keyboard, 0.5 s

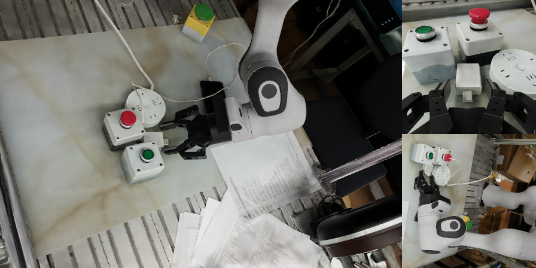R 212 716 362, -82 56 -13, -16 -1 99, 52. Camera 749, 35 82 45, 92 -39 0

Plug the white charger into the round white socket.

> a13 f9 s1 x1
